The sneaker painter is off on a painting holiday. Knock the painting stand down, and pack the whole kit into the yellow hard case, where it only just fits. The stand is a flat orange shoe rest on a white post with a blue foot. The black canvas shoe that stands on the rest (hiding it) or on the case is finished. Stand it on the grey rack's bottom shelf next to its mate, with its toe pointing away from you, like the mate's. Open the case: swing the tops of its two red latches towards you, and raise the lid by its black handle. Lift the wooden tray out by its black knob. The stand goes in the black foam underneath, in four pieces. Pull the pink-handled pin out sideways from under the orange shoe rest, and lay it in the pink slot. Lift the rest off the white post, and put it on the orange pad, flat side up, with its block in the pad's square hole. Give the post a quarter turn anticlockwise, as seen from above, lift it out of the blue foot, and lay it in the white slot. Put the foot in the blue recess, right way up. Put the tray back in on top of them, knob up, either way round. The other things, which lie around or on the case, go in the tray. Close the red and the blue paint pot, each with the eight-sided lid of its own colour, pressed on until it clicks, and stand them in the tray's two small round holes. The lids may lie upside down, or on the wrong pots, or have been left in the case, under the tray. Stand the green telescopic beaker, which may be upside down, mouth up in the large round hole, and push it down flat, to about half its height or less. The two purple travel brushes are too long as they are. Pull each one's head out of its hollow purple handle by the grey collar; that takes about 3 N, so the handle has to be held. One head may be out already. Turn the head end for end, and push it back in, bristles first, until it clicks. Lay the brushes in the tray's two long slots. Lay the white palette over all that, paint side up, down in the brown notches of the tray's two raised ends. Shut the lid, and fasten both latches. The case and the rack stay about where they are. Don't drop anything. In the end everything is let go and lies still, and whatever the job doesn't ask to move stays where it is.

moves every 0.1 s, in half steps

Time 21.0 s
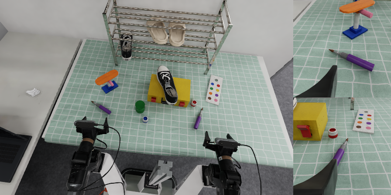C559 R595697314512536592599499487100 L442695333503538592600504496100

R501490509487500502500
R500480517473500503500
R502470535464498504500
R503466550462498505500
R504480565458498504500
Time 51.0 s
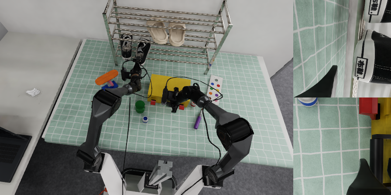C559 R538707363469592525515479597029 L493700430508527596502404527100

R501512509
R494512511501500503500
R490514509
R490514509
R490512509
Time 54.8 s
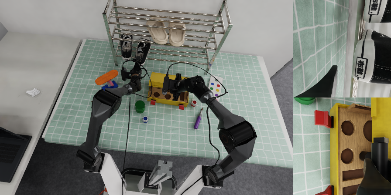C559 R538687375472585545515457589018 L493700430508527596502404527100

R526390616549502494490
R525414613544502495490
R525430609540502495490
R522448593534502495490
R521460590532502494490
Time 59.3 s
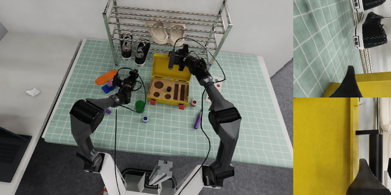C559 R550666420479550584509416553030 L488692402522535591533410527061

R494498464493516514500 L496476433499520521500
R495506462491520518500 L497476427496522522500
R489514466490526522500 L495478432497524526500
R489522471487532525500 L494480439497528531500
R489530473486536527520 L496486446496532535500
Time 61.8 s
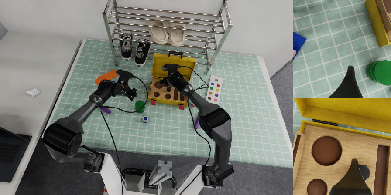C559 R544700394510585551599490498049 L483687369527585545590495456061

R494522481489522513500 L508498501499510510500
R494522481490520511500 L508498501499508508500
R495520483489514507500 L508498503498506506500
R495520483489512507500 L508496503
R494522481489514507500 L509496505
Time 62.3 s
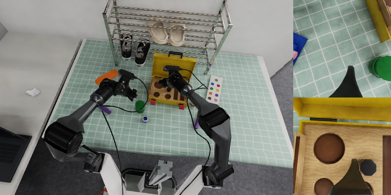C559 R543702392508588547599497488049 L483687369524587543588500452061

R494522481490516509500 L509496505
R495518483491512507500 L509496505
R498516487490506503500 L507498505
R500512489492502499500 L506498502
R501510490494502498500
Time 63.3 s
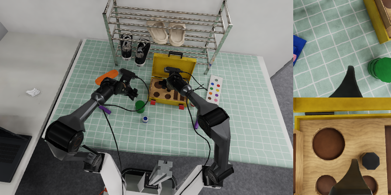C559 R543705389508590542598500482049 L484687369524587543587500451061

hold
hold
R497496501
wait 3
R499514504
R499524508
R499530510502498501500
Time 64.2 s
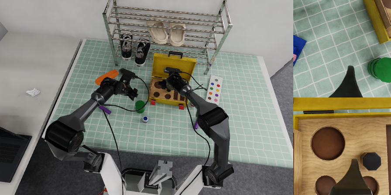C559 R543707390508591541598499482049 L484687369524587543587500451061

R498528512
R499520510
R501520509
R504520508
R506524508
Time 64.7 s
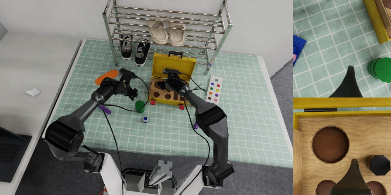C559 R542710391507591542598500482049 L484687369524587543587500451061

R506524508
R507520509
R508514507
R508508507
R509506505
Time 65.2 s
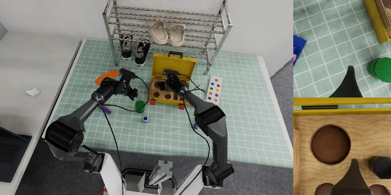C559 R541713391507591542598500483049 L484687369524587543587499451061

R509506505
R509506505503498499460
R507504505503498499460
R505502504503500499465
R497500501502498501476
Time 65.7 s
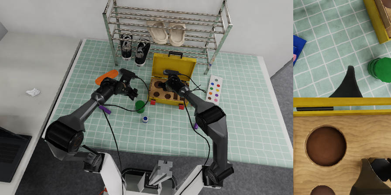C559 R543713392508590542598500482026 L484687369524587543587499451061

R497500501502498501475
R497500501500498500475
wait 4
R497484503504500501490
R497466503508500503490
R497442501507500505490
R499418502507500505490
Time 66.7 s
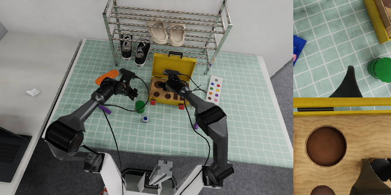C559 R543712391507590543599500483026 L484687369524587543587499451061

R524416485508500503490
R551422471508500501490
R563436465508500501490
R576456461
R576464461504502499490
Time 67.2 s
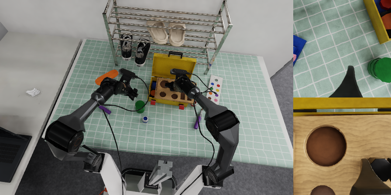C559 R553704385507589544599500484026 L484687369524587543587499451061

R576464459506502500490
R550466473506502502490
R550466473508502503490
R556466469508502503490
R570466459506502502490
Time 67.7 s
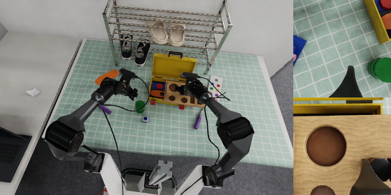C559 R566701378509589545599499483026 L484687369524587543587499451061

R551470471506502502490
R551472471506500502490
R556472469508500503490
R569472461506502500490
R551474471506502500490
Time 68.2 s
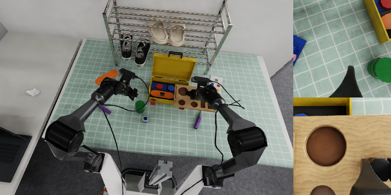C559 R577700371509589545599498484026 L484687369524587543587499451061

R551480471506502500490
R556484469508500503490
R569488461508502501490
R550486473506502500490
R550490473506502500490
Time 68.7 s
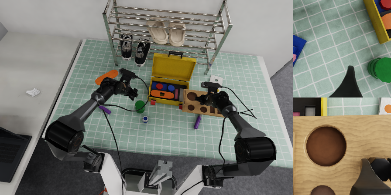C559 R590701363511589545599497483026 L484687369524587543587499451061

R554494473508500501490
R568498465508500501490
R547494475506502500490
R547498476506502500490
R554502475508502501490
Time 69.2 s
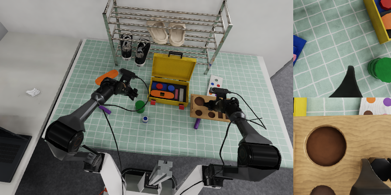C559 R602704356511589545599496483026 L484687369524587543587499451061

R567508467509502499490
R547502476508502501490
R549502477509500499490
R556502475509500499490
R568508469508502496490
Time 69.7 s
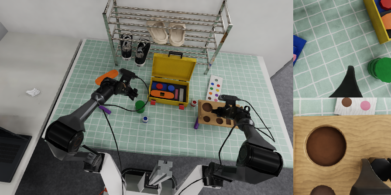C559 R613709348511588545599496484026 L484687369524587543587500451061

R548502479507502498490
R548504479507502498490
R556508475507502498490
R565514468505502498490
R551510476
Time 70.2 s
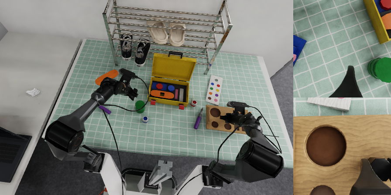C559 R625713342512587547599495484026 L484687369524587543587500451061

R538516482502502501490
R529520485501502504490
R525522483
R522518487501502504490
R513510492
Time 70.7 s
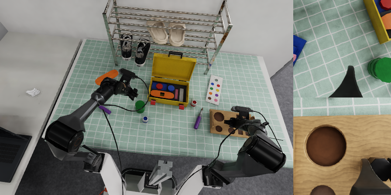C559 R631718338511588546599496484026 L484687369524587543587500451061

R505508498501502504490
R500510500498502506490
R497512501497502508490
R497512501497502508490
R497510501497502508490
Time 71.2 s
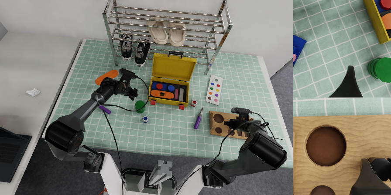C559 R631721336509590543599498484026 L484687369524587543587500451061

R497508501498502506490
R497506503
R497504503
R497504503
R497504503
R497504503
R497502503
R497502503
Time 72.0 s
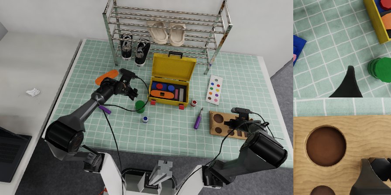C559 R631722337508590543598499483026 L484687369524587543587500451061

R497502501
hold
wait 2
R497500501499500502517 L524508511503502499500
R497500501499500502517 L548516521503506497500
R498500499499500502514 L567522533505508498500
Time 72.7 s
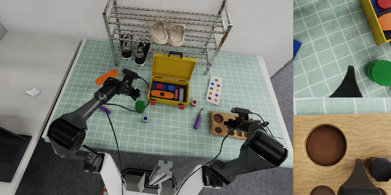C559 R631723337507590542598500483041 L489689371526587542586499450061

R499496502 L575524540506510496500
R499494502 L579524541508510496500
R499494502 L554514528506506496500
R501484503505500498500 L556514528506506496500
R501474503506500496500 L563516533506508496500
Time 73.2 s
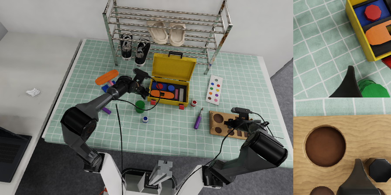C559 R631722337508590543598500483041 L502694377529586542583498444061

R503466503508500494500 L576520538508510496500
R501474503506500496500 L556514528506506496500
R499472497 L556514527506506496500
R498468493 L563516531506508496500
R497462490 L576518536508510496500
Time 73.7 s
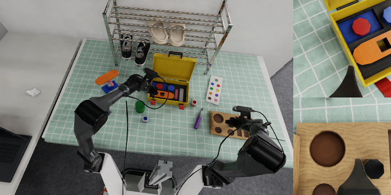C559 R631716337510589545599498483041 L515699382533585541580498440061

R499472491 L556512527506508496500
R500484494 L556514527506508496500
R501492496 L563516531506508496500
R503494497 L576520536506510496500
R505494498 L558514523505508498500
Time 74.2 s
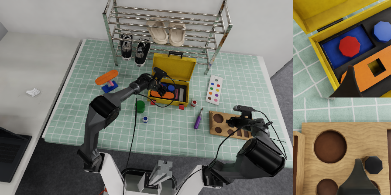C559 R630714336509589545599498484041 L528705388536584541576499436061

R503494497 L556512522505510498500
R503496499 L555512524505508498500
L557512525505510498500
L551514518503508497500
L536510511501506498500
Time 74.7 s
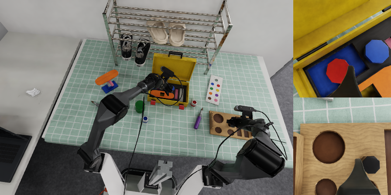C559 R631713336510589545598498483041 L538709393539582542573500431061

L529506508
L525504507501504498500
L523504506
L521504506
L519502505499504497500
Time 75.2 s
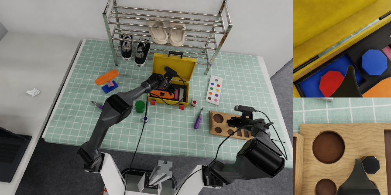C559 R631713336510589545598498483041 L543710395540582541572500430061

L518502504
L516502504
L514500503500504500500
L509500499
L505498498
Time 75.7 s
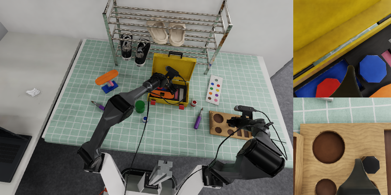C559 R631713336510589545598498483041 L545711396541582541570500429061

L503496497
L503496499
L503496497
L503496497
hold
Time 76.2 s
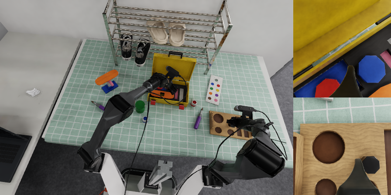C559 R631713336510589546598498483041 L546711396541582540570500429061

hold
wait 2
L503512503
L507522505501498498500
L509528505
L510528508
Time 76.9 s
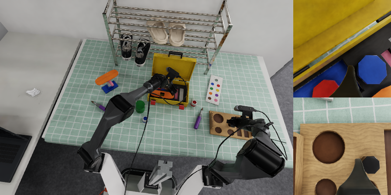C559 R631713336510589546598498483041 L546714396541582540570500428061

L506520506
L506518506
L506516506
L506518506503496499500
L508518507
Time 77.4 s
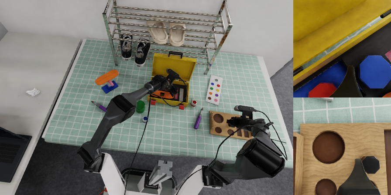C559 R631713336510589546598498483041 L547718396541582540570499429061

L507514505
L504508508
L501502509
L501500509
L501500509
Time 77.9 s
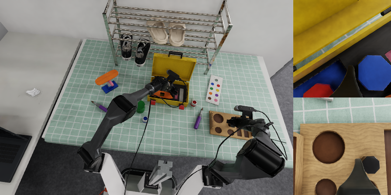C559 R631713336510589545598498483041 L548719396541582540571499429061

L499500508504500499460
L500500506503500499460
L501500504503500499460
L499502502500500500460
L497502501500500500460
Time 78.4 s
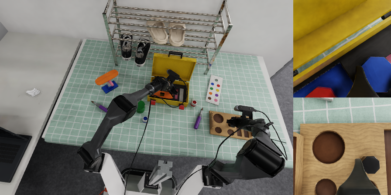C559 R631713336510589545598498483041 L548719397542581541571499429041

L497502501500500500460
hold
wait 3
R478498513500500500518 L498486499501500498490
R458496528500500500518 L500470500503500497490
R436494541502500501509 L500456500
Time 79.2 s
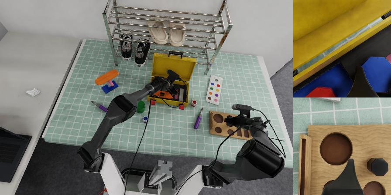C559 R626713339508589545599499484058 L548719397542581541571499429041

R432494548 L500444500
R431494550 L500436500503500497490
R431494550 L490436488
R430492552503502499500 L479438475
R432490554 L472444466503498499490
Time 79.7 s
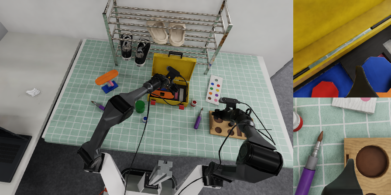C559 R611712347508589544599499484059 L546709395543580542571499429041

R454494539 L477464475
R453498536 L472476465
R445500542 L463482450501498496490
R432500548502498501500 L455482437501496496490
R426498552 L452478432503496497490
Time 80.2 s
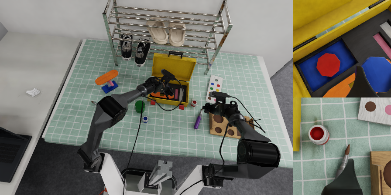C559 R600710356509589545599498484059 L537707386542580543572499431041

R425498550 L452476432503496497490
R424500547 L454478433
R424502545 L452480434
R424502545 L452482432504498495490
R424500545 L452482432504498495490
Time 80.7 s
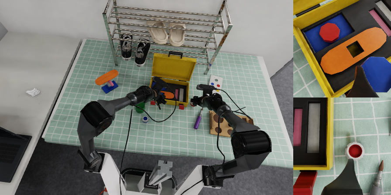C559 R584708366509588546599498484059 L526704372541579545574500433041

R422500544 L452484432503496497490
R422502544 L452486432
R425502543 L452488432
R425502543 L455500431501496496490
R423502543497498501500 L457510429501496496490
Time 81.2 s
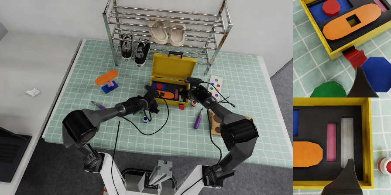C559 R569707376509588546599498484059 L515703358540579547576500435041

R423502543 L459518430502494494490
R423504543 L463528431503494497490
R421506542 L466534435503494497490
R421508542 L470540436503494497490
R421512542496498501500 L475534446502494494490
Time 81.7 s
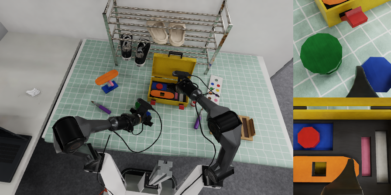C559 R553706386508588546599499485059 L507711344539578549578500437041

R421518542 L479526458502494494490
R423522538496496501500 L482520468503494497490
R425526537495496502500 L487510483505494498490
R431528533495496502500 L491500497506494500490
R440528525495496502500 L494492506506496500490
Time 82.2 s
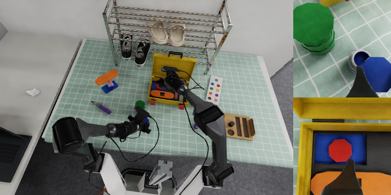C559 R539709396507589545599500486059 L506715337540578548579498438041

R448526520496496501500 L495492509506496500490
R462522512496494501500 L495492509506496500490
R467518509496494501500 L495492509504496499490
R470516506496496501500 L495494507
R472516507 L496496505
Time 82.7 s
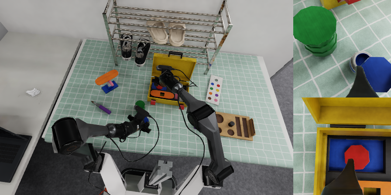C559 R533712400506590544599500487059 L505714338540577550579498439041

R475516504 L497500503
R476516502
R476516502498494499500
R475516504497494501500
R478514501
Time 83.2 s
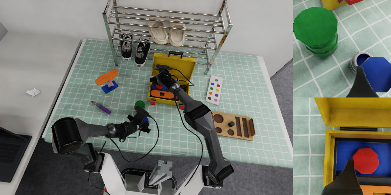C559 R530713401505590544599501488059 L505714338540576551579499439041

R484512496
R489510494
R489508494
R489508494
R491508497
R491508497
R494506498
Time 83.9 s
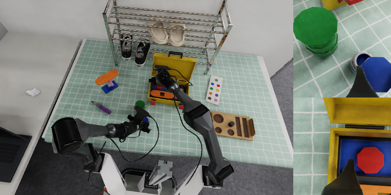C559 R529714401504590543599501489059 L505714338540576551579499439041

R498504499
hold
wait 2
R502514505 L498502506503500499490
R504524508 L499502510506500496490
R503530510501498498500 L500500513502500501490
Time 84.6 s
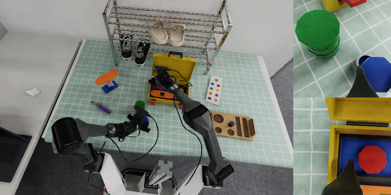C559 R528716401504591542599500490059 L505714339540576552579500439041

R501522509 L502502507
R502512507 L501502503
R502504505 L504502501
R502500505 L504502499
R502502505 L504502499
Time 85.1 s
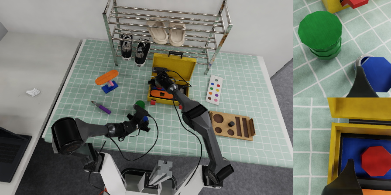C559 R528719401504590542600500491059 L504714340540575552579500439041

R505500504 L504502499
R505500504 L504502499
R504500501 L504502499
R504498501 L504500499
hold
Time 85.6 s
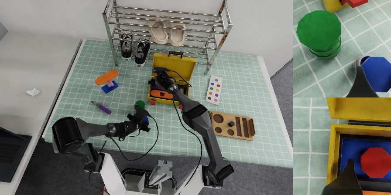C559 R528719402504590543600500491059 L505714340540576552579500439041

hold
hold
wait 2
R502508501 L502500501497496501490
R503516503 L503498499495494502490
R503518503 L503498499494492504490
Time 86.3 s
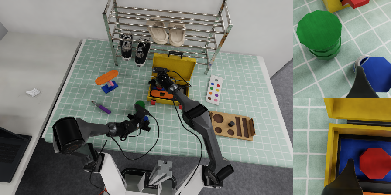C559 R529720402504590543600500491059 L505714340538577551581499441041

R502520505 L503498497488488509490
R503522503499500502500 L503498497483484511490
R503520503 L499500496485486512490
R501516503 L498502493481484512490
R500510500 L501502492478482513490
